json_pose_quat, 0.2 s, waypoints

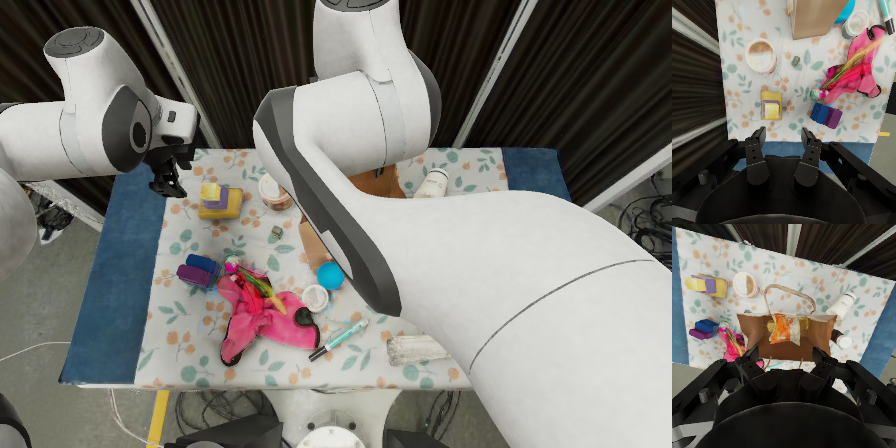R 529 10 310, -2 1 -100, 28 -96 -1, 85. L 546 345 221, -1 0 -100, -99 -11 1, 55. Camera 201 -14 879, 39 6 -92, 10 -99 -2
{"right": {"position": [0.529, 0.010, 0.310], "rotation": [0.004, -0.990, -0.143, 0.007], "gripper": 0.085}, "left": {"position": [0.546, 0.345, 0.221], "rotation": [0.003, 0.744, -0.669, -0.002], "gripper": 0.055}}

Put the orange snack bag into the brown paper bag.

{"right": {"position": [0.530, 0.010, 0.355], "rotation": [-0.003, -0.990, -0.143, 0.002]}}
